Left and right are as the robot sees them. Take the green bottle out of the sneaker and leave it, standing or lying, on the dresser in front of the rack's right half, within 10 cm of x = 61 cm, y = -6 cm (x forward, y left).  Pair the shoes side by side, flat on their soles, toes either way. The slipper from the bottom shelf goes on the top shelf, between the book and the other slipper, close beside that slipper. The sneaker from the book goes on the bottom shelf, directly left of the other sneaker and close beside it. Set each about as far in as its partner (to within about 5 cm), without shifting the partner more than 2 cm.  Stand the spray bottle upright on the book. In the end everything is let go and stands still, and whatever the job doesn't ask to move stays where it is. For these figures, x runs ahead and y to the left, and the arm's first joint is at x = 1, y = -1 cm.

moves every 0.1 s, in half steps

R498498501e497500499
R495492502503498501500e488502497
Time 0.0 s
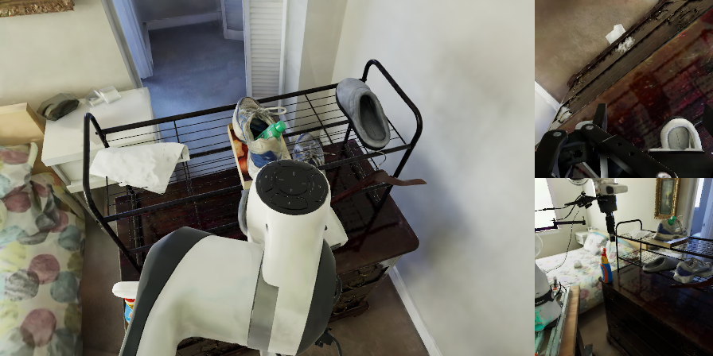C553 R500650307498600509406495535088e484573182

R485484507506496504500e472506495
R476474511510492507500e451510494
R470462516515490509500e427516493
R466454522519486507500e406520496
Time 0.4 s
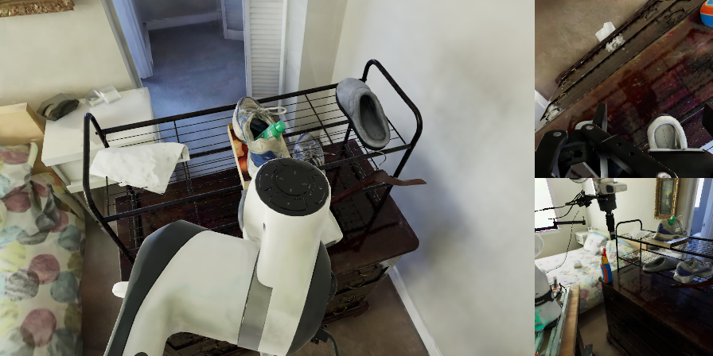C553 R496647309493599513406489531088e479574182

R460452529522484505500e389528502
R457454537524482505500e373534511
R454462545525480502500e362540525
R457472555526478499500e354546542
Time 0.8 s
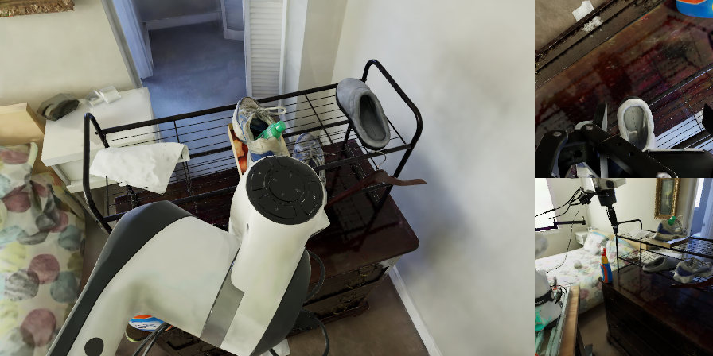C553 R488642315486596524404481521088e464578184

R460486566525476497500e349552559
R466502577526476495500e349560579
R477520585525476493500e352566600
R490538594522476490500e360574618
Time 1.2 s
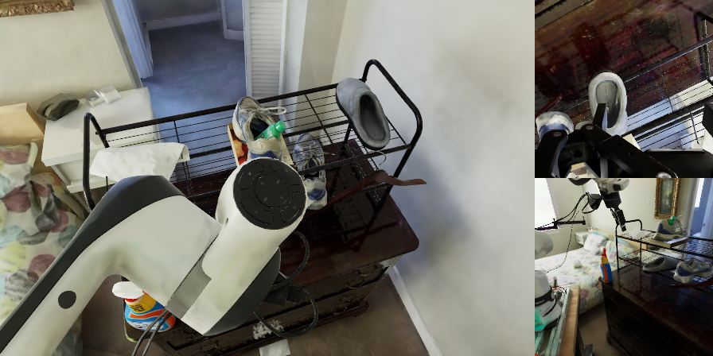C553 R481643327482592535402479506088e445584195

R505556599521476488500e371580633
R520574603518478487500e386584646
R537588602517480488500e404588653
R552598597516482486500e421590656
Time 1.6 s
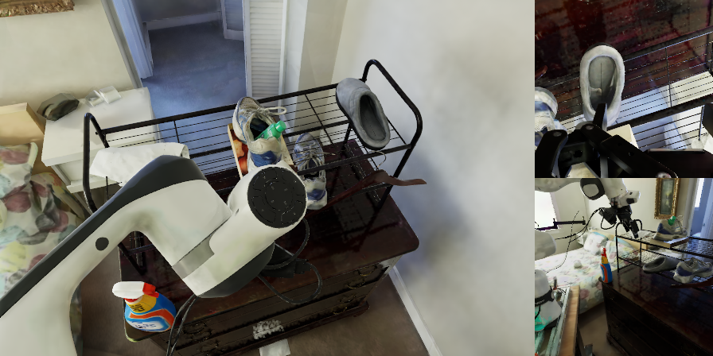C553 R483655342481588543402482494088e431593214

R564604589514484487500e440592654
R573606579512488488500e456590647
R575604569510490489500e469588637
R575596559510492489500e480582621
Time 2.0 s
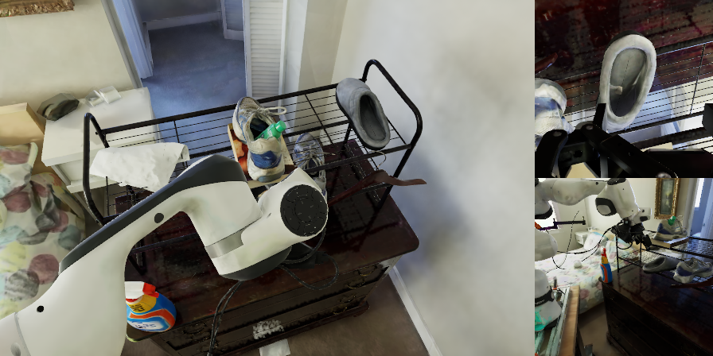C553 R493671353481586548402485487088e425602233

R565582547509492491500e489572602
R554566537507494492500e492562580
R536542527504496494500e495550557
R520522520502496495500e494536536
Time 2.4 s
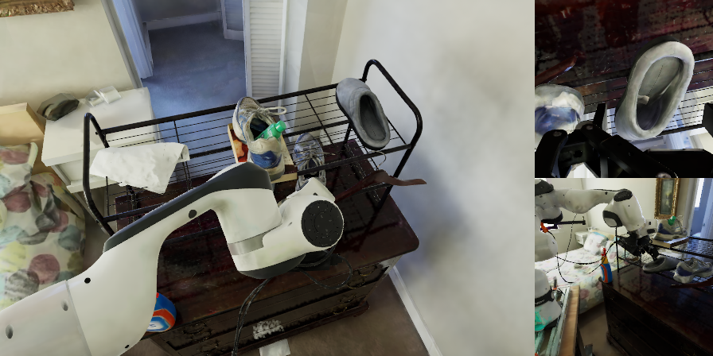C553 R501681357483585550402488486088e425608244

R507508515
R499502513
R499500512
R500502511
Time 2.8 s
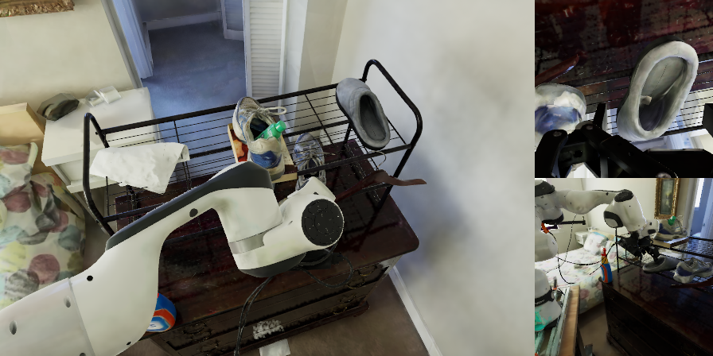C553 R502681358483585550402489485088e425609245

R500502509
R503504507
R505504506
R504502505
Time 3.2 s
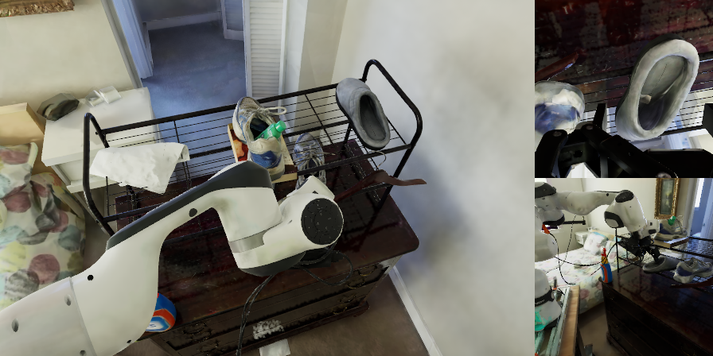C553 R502682359483585550402490484088e424611246

hold
hold
hold
hold
hold
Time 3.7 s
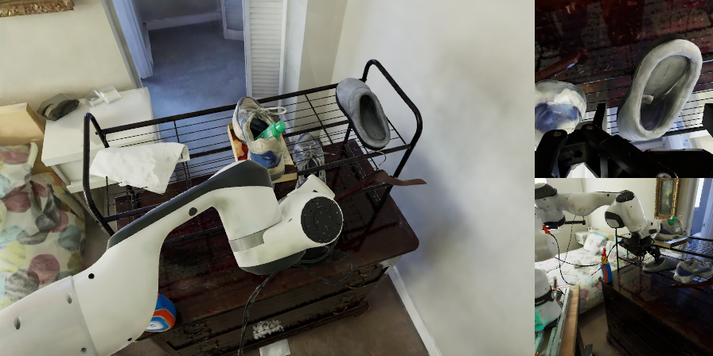C553 R502682359483585550402490484088e424612247

R498504516507506506460
R499510531510510508460
R500528553517516512460
R503544569517520512468
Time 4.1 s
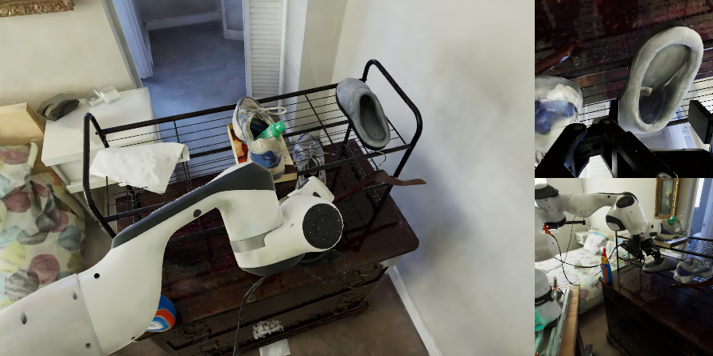C553 R501684364481581556402486487062e425613249

R504544568516520510477
R502552567510516507487
R499550562505512502500
R498540549503508501500
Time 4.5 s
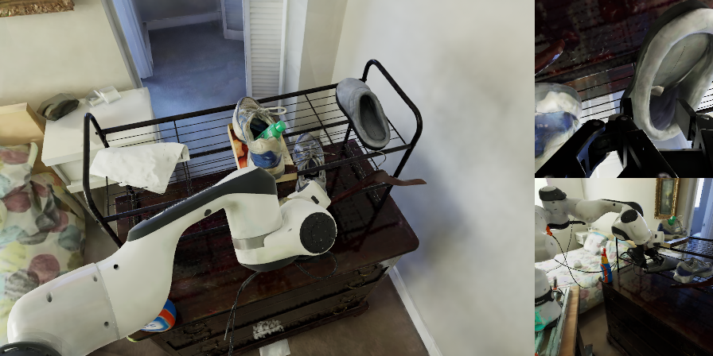C553 R500692372480577561402482491044e426616255

R498536545501506497500
R500530539501506497500
R499526536503506497500
R500520529503506497500
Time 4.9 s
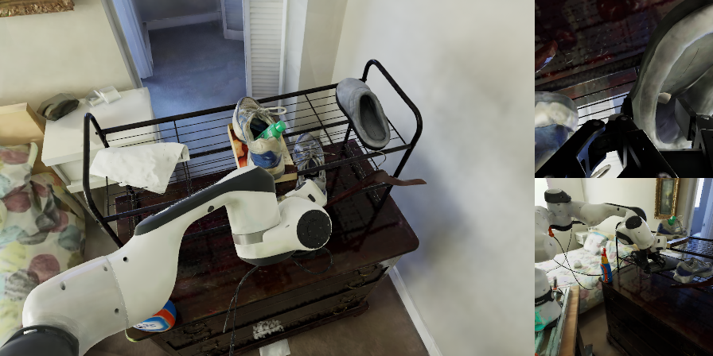C553 R499697377479577561402481491044e427618258

R501518526500506496500
R502514523500506496500
R502510523500506496500
R501510522501506497500
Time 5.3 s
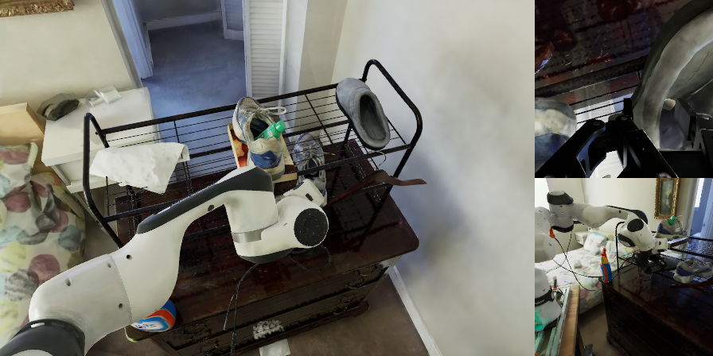C553 R498700379480577561402481491044e428620260

R501510522501506497500
R501510522501506497500
R503504516503506497500
R504500514503506497500
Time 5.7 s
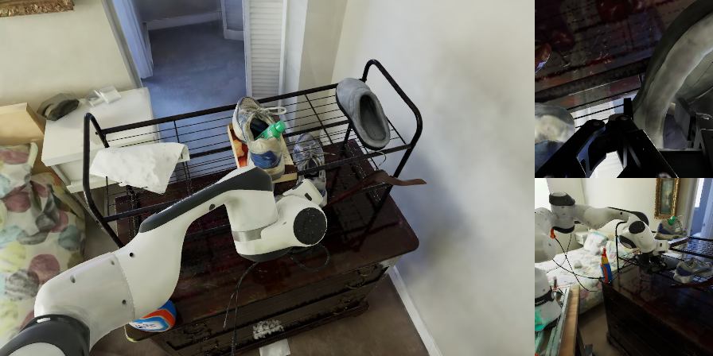C553 R498702381479577561402481491044e428622262

R503496512503506497500
R502494510500506496500
R502492510500506496500
R503494507501506497500
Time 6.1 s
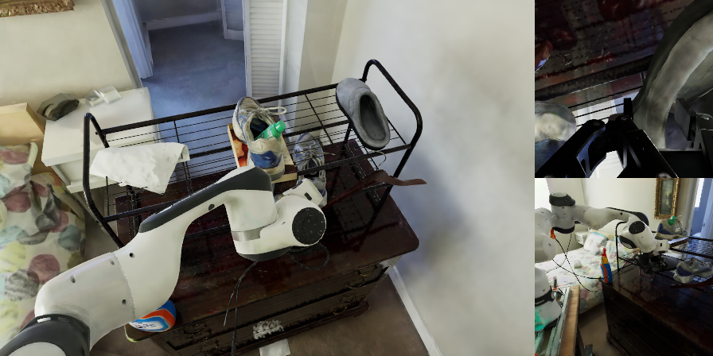C553 R498702382481577561402482492044e428622262

R500496504
hold
hold
R497498497
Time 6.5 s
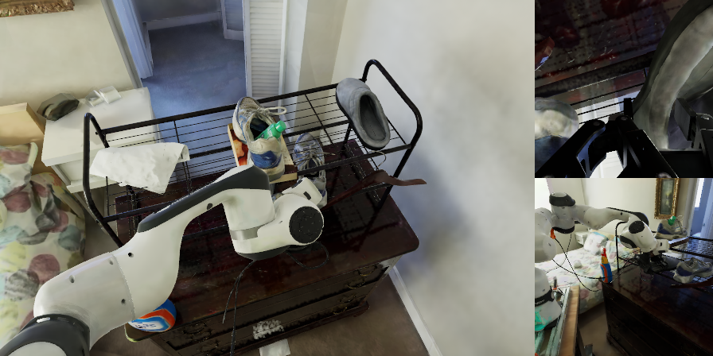C553 R499702383482577562402483493044e428622262

R497498497
R498498496
R498498496
R500498496
R500498496
R500498496
R500498496
R500498496
R500498496
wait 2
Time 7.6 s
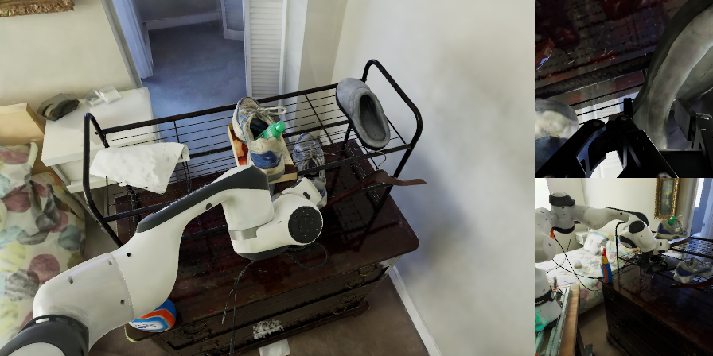C553 R499702382482577562402483494044e428622261

hold
hold
hold
R500498500499500498460
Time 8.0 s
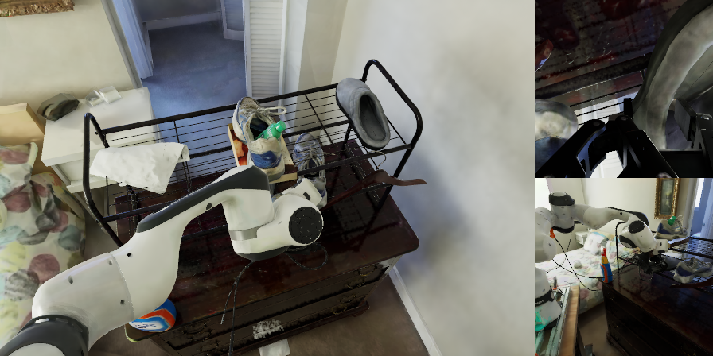C553 R498702382482577562402482494043e428621261

R500498500501500497460
R501498502501500497460
R501500502500500500467
R501500502500500500477
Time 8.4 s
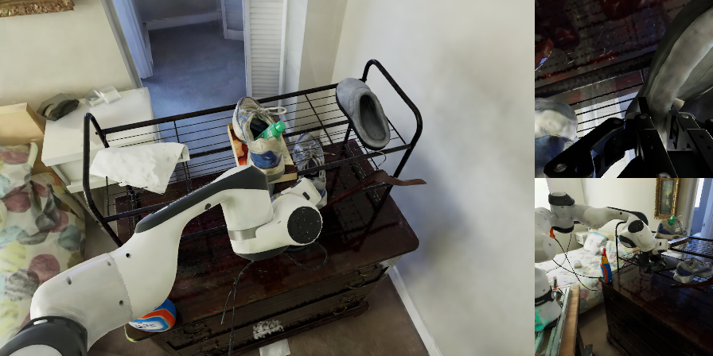C553 R498702382482577562402483494017e428621261

R501500502500500500483
R501500502500500500483
R501500502500500500483
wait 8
R502488486
R505476472
R511462447500498500490
R512454424498496501490
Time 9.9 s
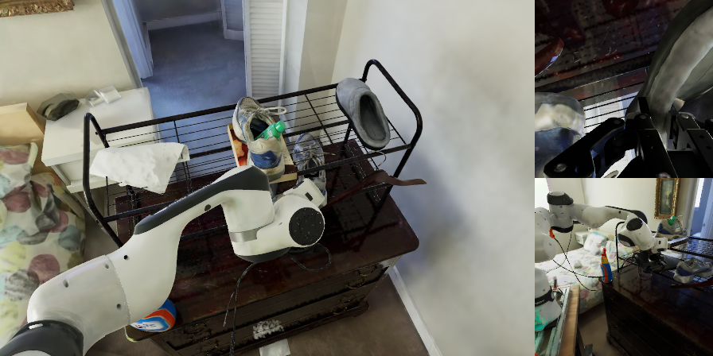C553 R501699379485577561401485495017e427620259

R504462430497494503490
R505464423497492503490
R509466417497490503490
R513466411495490502490
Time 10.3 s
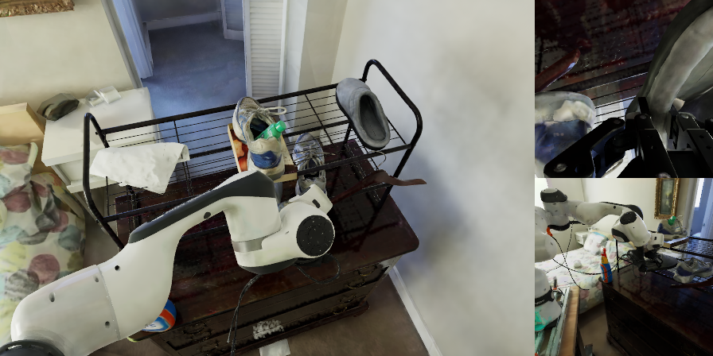C553 R504693369485579559401486494017e425617254

R517464407495488502490
R519462406495488502490
R522462407495488504490
R513474431497490503490
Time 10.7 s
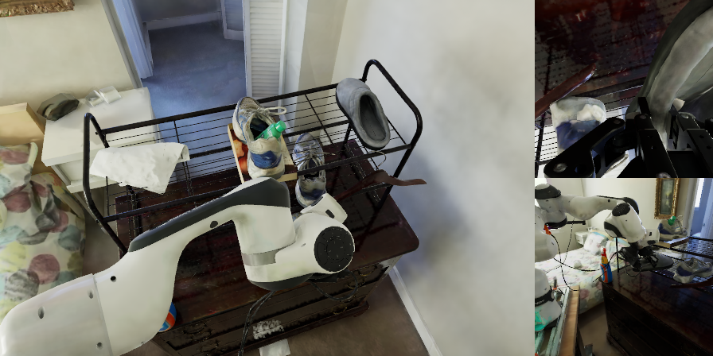C553 R509688356484581556401487492017e425613250

R518472437497488503490
R525468438497488503490
R536460433497486503490
R527468448499488503490
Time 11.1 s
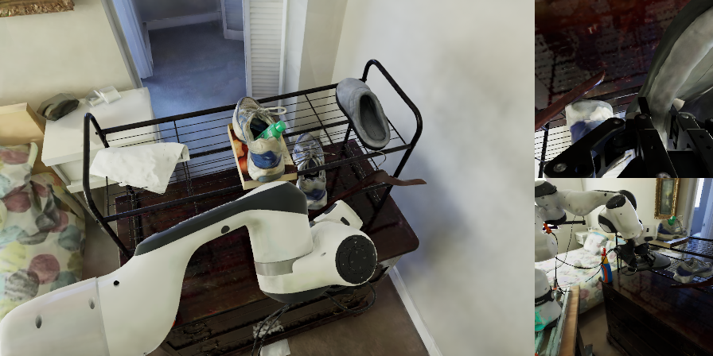C553 R515683348483583553401487489017e426609248

R546458446497486503490
R565448440495484504490
R589428440495482504490
R606414448497482503490
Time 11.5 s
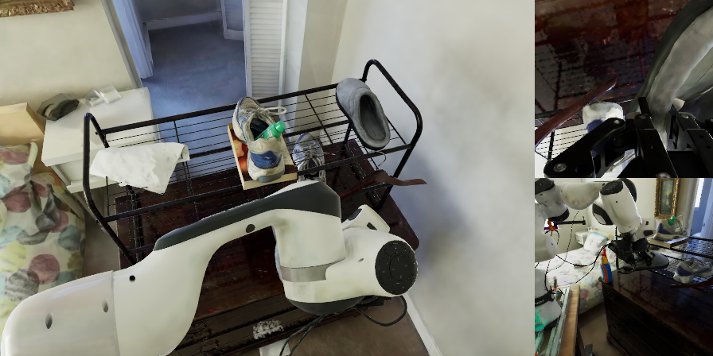C553 R525675338482585549402488485017e431605251

R607402478500482504490
R603394504501482506490
R586388540501482506490
R573384566503482507490
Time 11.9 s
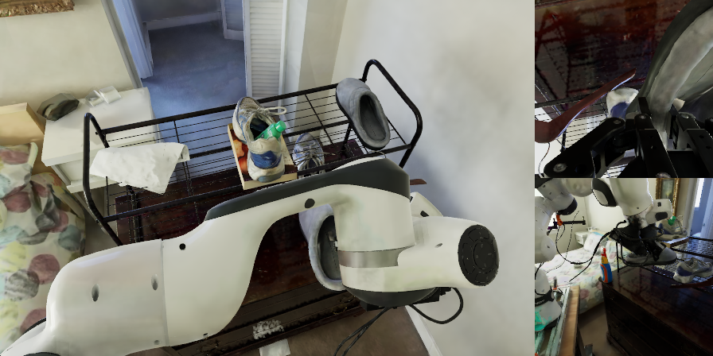C553 R541661337480586547403488480017e443597260

R551400574505484506490
R533420573503488507490
R513454553501492508490
R500478535499494507490
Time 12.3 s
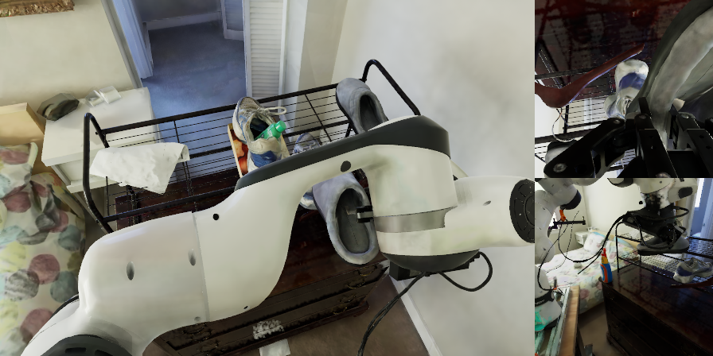C553 R547649345477584549404488476017e453591263

R494492520498494505490
R492498512498496505490
R495498509498496505490
R495498509500496504490
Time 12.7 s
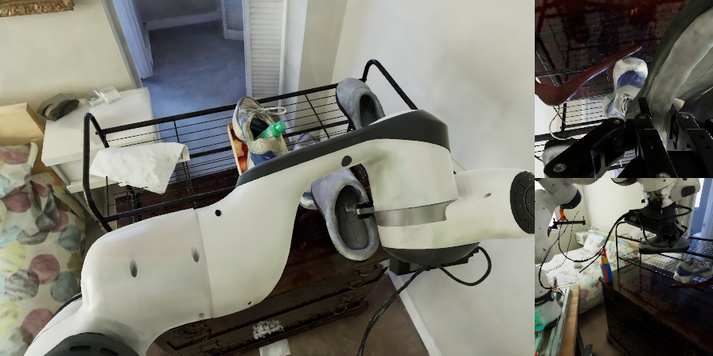C553 R547649346476584548404487475017e454591263

R499498507
R501498506
hold
hold
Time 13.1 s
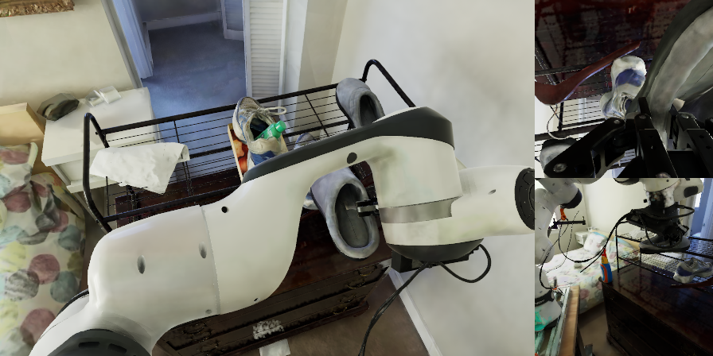C553 R547649347475584548404486474017e456590264

hold
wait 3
R504488518
R509476540502500499490
R512466567503500501490
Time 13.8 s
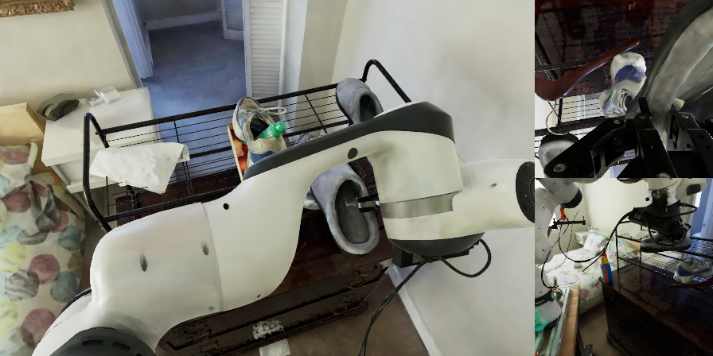C553 R547647350474584548405486473017e457590265

R514462586505500502490
R515462596506500504490
R512468580508502503490
R509474584508502503490
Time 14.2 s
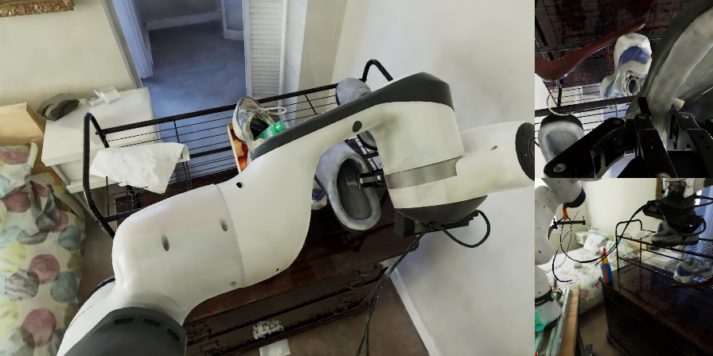C553 R548643360473584548405485472017e463590268

R506478592510504502490
R504480606512504501490
R504484588511504500490
R503488591511506500490
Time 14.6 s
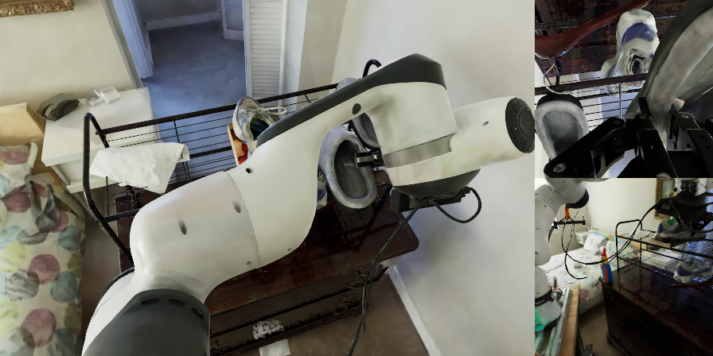C553 R547642372472582549406485470017e467591271

R503490595511506500490
R502492607511506500490
R503494589509506500490
R504498592508506499490
